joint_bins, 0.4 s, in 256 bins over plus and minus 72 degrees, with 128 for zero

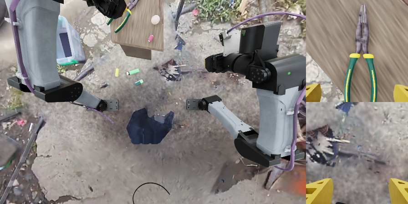R joints 14 59 73 -79 0 0, 200 -261 244, 41 10 -91, 24 -97 1, 52. L joints -24 106 131 -82 5 19, 375 124 333, 47 -30 -83, -68 -73 -12, 65. Camera 47 -6 725, -4 0 -100, -1 -100 0

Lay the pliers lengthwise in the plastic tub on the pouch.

128 128 128 128 128 128 145 127 144 135 125 128 127 179
